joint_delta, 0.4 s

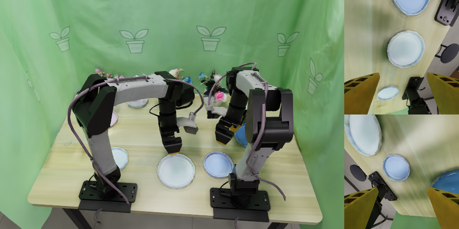R joints 4 85 64 -83 -8 -56, 189 -191 116, -25 13 -96, 83 -49 -28, 94. L joints -47 93 72 -77 14 29, 143 17 115, -26 -7 -96, -93 -26 27, 93. Camera -392 -39 823, 69 6 -72, 7 -100 -2

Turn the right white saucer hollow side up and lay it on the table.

done
